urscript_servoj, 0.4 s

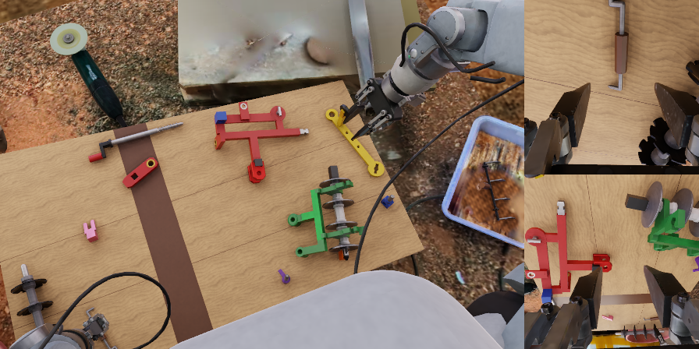R joints 50 29 -123 89 -133 -9 47, 412 -299 315, -2 49 -87, -100 -2 1, 37. L joints -5 -11 97 -124 64 5 48, 239 328 187, 24 7 -97, -28 96 0, 55. Camera 101 9 1213, 30 -11 -95, -35 -94 0
servoj([0.8773, 0.5135, -2.1405, 1.5516, -2.3131, -0.1620, 0.8189]) # right
rq_move(161) # right
servoj([-0.0789, -0.1958, 1.6977, -2.1636, 1.1203, 0.0941, 0.8401]) # left
rq_move(118) # left

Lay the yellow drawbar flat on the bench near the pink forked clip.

servoj([0.4858, 0.8027, -2.0191, 0.9004, -2.1959, -0.6048, 1.0139]) # right
rq_move(114) # right
rq_move(116) # left
